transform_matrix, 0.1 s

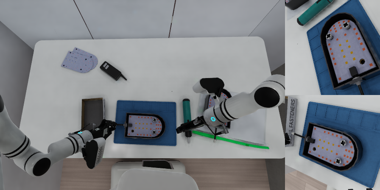R 231 -123 163, -18 46 -87, 24 -83 -50, 22. L 249 148 83, 41 -47 -79, -80 24 -55, 15. Camera 157 -2 852, 28 4 -96, 2 -100 -3
right matrix: 0.954 0.242 -0.179 0.231 0.299 -0.834 0.464 -0.123 -0.037 -0.496 -0.867 0.163; gripper: 0.022
left matrix: -0.446 -0.797 0.407 0.249 -0.852 0.239 -0.466 0.148 0.274 -0.554 -0.786 0.083; gripper: 0.015

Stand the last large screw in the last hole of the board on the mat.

right matrix: 0.954 0.241 -0.179 0.232 0.298 -0.834 0.465 -0.123 -0.037 -0.497 -0.867 0.163
left matrix: -0.341 -0.850 0.401 0.246 -0.852 0.100 -0.513 0.137 0.396 -0.517 -0.759 0.085; gripper: 0.009
